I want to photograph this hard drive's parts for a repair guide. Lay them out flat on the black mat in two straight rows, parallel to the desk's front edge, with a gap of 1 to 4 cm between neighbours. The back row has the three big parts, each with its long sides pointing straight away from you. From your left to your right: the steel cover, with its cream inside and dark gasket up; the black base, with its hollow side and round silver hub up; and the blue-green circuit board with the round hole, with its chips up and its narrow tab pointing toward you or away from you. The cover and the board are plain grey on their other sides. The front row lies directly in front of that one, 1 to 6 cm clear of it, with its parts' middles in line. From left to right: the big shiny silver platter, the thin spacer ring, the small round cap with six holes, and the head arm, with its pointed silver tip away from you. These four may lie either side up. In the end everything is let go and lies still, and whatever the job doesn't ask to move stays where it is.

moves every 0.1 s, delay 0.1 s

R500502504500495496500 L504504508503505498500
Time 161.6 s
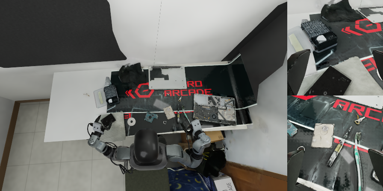C571 R575739279464560572591506540082e578735218 L436745292535525590594493466082e451753226

R500503508500491493500 L508507516505511497500
R501506514501483486500 L517507521509520494500
R502508518501479481500e514482502 L524506521512526493500e493497511
R502510520501476478495e516477504 L537496512510530493500e489494506
R499510521501474480495 L547488504508531494500
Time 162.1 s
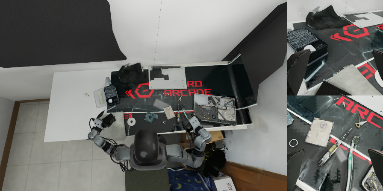C571 R576742285462568563579489560080e581731220 L444747300559511580580491441082e449751231

R499511522502474481487 L546486499496528500500
R501512522501474479489 L539488498486524507500
R503513521501475478483e513478520 L531493498479521513500e461466513
R503512520501474478489e513475521 L529497498476520512500e463460518
R502512521502474479484 L535497499481521511500
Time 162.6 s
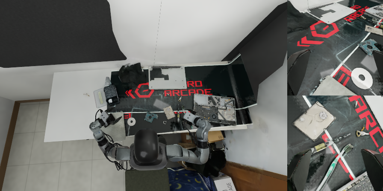C571 R576746294461577550549471582060e586724227 L460743300580527553558486420082e440745235

R501511522502474480489 L543496500485521509500
R503513521501475479485 L554495497497520507500
R504514520501475478490 L562494493507518505500
R504516519501475478489 L567494486512518502500e513507518
R505516519500475478493e497491531 L566493481514519501500e515508519
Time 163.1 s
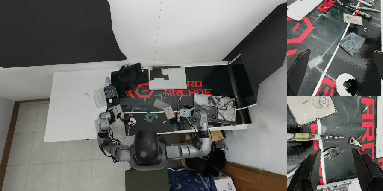C571 R575750305468586539504460591037e588717239 L482741299587541526534485407082e437737248

R506516519500475478494e495494532 L563497474510523503500
R507516518500475477500 L561501470507526506500
R506519518499475478500 L550509470501527513500
R506518518500474478500 L542516469498526518500
R507517518500474478500 L533523472496524523500
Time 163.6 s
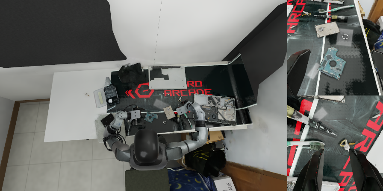C571 R574757316484594532453465581030e583717255 L510741287586551494494498400082e445735261

R507517518500475477500 L528528474496521525500
R507516519500475477500 L521532479497518528500
R507516519500475477500 L516535483499515529500
R508515519500476478500 L510537491502512531500
R508515518500477479500 L506538496504510532500
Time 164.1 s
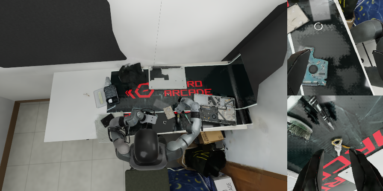C571 R574765325502595532418483555030e575716267 L520755276554579470467486407082e459725275

R508511514500482483500 L501538505508507532500
R508508511500486486500 L497537512511504531500
R505502508500492492500 L493530521517500529500
R502497506501496495500 L492522528521497526500
R501494505 L490516536522497525500
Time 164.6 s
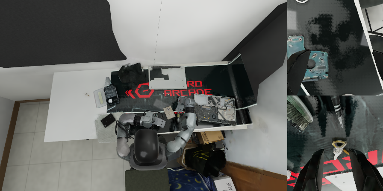C571 R575770328512594532408499539030e569715273 L516769280509598481466485407082e475716280

R499493506 L488514542521499524500
R500492506 L489510540516499520500
R499492506 L491508535513500515500
R500494505 L496502523508500507500
R499495504 L500498514505500502500
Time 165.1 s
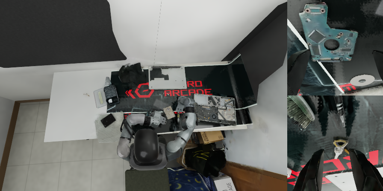C571 R575769329513594532407500538030e569714273 L511774292482598499468494405082e486712279

R500497503 L502495508
L503494507503499499500
L503494506e503492500
L503494506503500499500
L503497501
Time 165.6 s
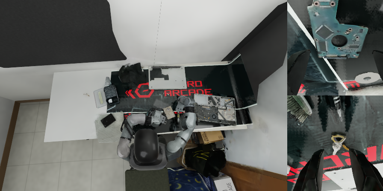C571 R575768329513593534407499538030e569714273 L510773295480598503469496405082e487711279

hold
hold
hold
hold
hold
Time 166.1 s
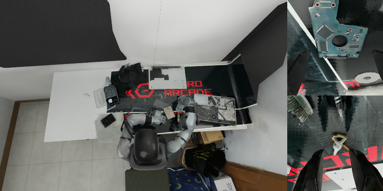C571 R575768329513593533407499538030e569714273 L511773295481598503468497405082e487710279

hold
hold
hold
L499505500505499498500
L497511499509498496500
L496513498507498497500
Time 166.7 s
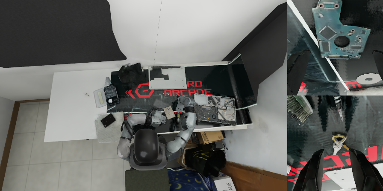C571 R575768329513593533407499538030e569714273 L511775294483598506469501405082e487711279

L497509502505499499500
L499508503
L499510502
L500508505
L502504508
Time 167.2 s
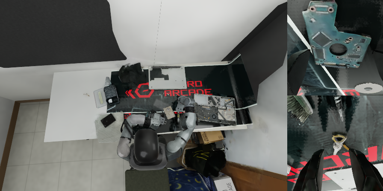C571 R575768329513593533407499538030e569714273 L510778295484598509470504405082e486716278

L502504507497501502500
L501506505492501503500
L498507502493501503500
L497507499496500502500
L497506498499500501495
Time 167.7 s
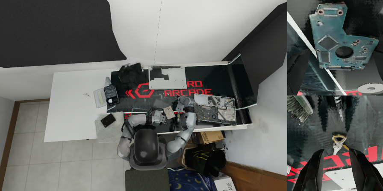C571 R575768329513593533407499538030e569714273 L511779296482598503470497405082e488715278

L496506497499500501495
L497506497499500501490
L497506498499501501490
L497506498499500501490
L497506497499501501495
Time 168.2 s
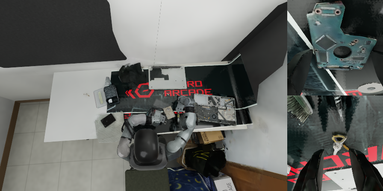C571 R575768329513593533407499538030e569714273 L511779296482598503471497404075e488715278

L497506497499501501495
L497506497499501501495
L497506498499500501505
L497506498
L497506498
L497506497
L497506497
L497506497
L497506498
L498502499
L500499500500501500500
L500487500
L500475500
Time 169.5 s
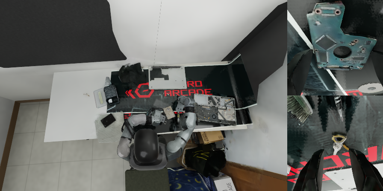C571 R575768329513593533407499538030e569714273 L511779297482598503470498405075e488714278

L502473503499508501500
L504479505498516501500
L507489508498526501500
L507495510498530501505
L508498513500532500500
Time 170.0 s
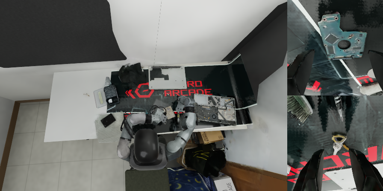C571 R575768329513593533407499538030e569714273 L515769300483598507447497416068e487706279

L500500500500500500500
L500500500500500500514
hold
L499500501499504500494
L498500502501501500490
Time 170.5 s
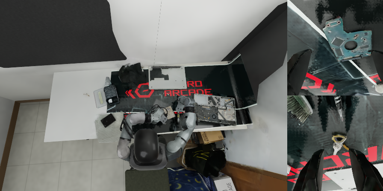C571 R575768329513593533407499538030e569714273 L517769300485599508439497421077e486705279

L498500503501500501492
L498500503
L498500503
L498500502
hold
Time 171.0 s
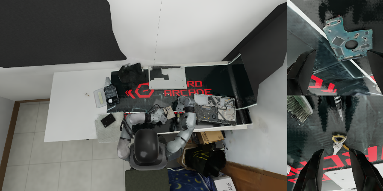C571 R575768329513593533407499538030e569714273 L517769301484598508438497421066e486705279

hold
hold
L496501500499495498504
L492503499499490496500
L486507497497482494515
L483509495495478493512
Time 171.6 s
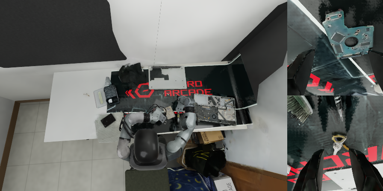C571 R575768329513593533407499538030e569714273 L514770302486599508444498417072e484706279

L485508496495479494507
L489505496496484495500
L496502496497491497500
L498501497498496498500
L502501497
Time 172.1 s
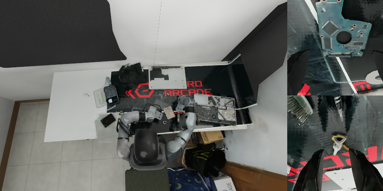C571 R575768329513593533407499538030e569714273 L508772301491600501465498406081e478709281

L502501497
L502501497
L502501496
L501501497
L501501498
hold
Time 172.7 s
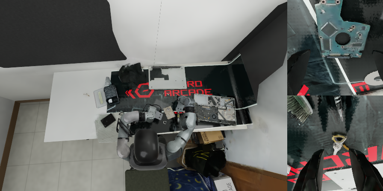C571 R575768329513593533407499538030e569714273 L508772300492600500465497406081e477710281

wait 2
L500506497505499498500
L500513494509498496500
L500513495508499497500
L499509500505499499500
L500506504
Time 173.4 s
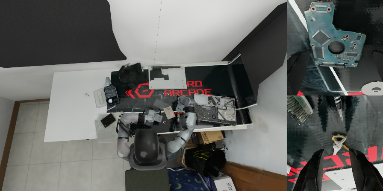C571 R575768329513593533407499538030e569714273 L508777298495600506467504406081e476714280

L500508503
L501506506
L502503509
L502503508497501502500
L502504507493501503500
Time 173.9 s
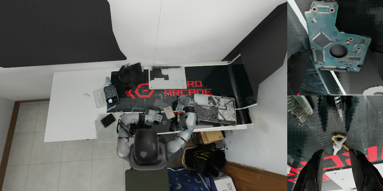C571 R575768329513593533407499538030e569714273 L509779298495600505468503405081e477715280

L499505503494501503500
L497505501497501502500
L497504499500501501495
L497504499500501501495
L497504499500500501490
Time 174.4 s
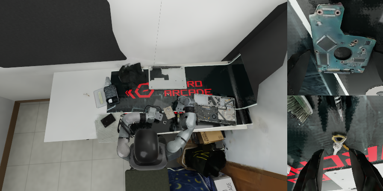C571 R575768329513593533407499538030e569714273 L509780299493600499467497406079e479714280

L497504500500500501490
L497504500500500501491
L497504500500500501495
L497504500500500501495
L497504500500500501495
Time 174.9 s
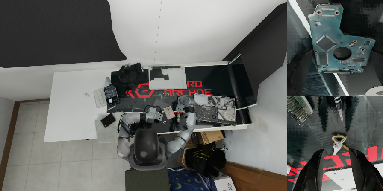C571 R575768329513593533407499538030e569714273 L509780299493600499467497406075e479714280

L497504499500500501505
L497504499
L497504500
L497504500
L497504500
L497504499
L497504500
L499501500
L500499500
L500487499
L500476499
L504471503500510500500
L509474506499520500500
L512484508499529500500
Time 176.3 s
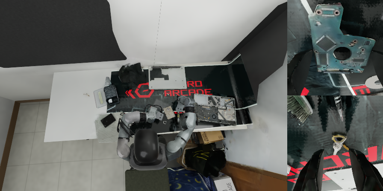C571 R575768329513593533407499538030e569714273 L510773300493600500462497408075e479710280

L512491510500531500500
L511495512501531499500
L512495513501532499500
L512495514501532499500
L512496514502532500500
